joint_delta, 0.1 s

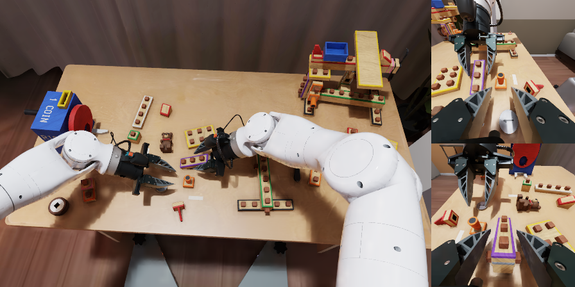R joints -5 -75 -51 -59 81 -17 38, 462 35 41, -3 75 -66, 100 5 0, 49. L joints 39 -37 -6 -75 -43 -13 -52, 401 103 50, 1 -84 -54, -100 0 -1, 35. Camera 105 -46 829, 47 3 -88, 7 -100 0

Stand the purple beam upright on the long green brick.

R485486503517503502498501 L500500500500500500500501
